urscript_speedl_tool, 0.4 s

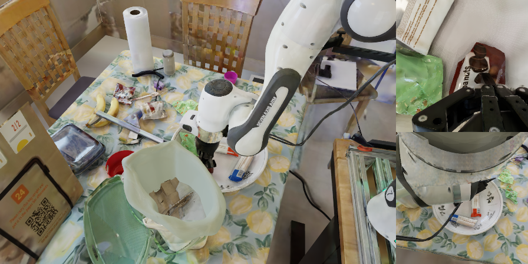R 15 860 588, -10 99 0, 34 4 -94, 0. Camera 902, 0 76 65, 100 0 0

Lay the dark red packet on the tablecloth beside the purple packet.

speedl(in_tool([0.001, 0.001, 0.001, 0.00, 0.00, 0.00]), a=5)
rq_move(254)
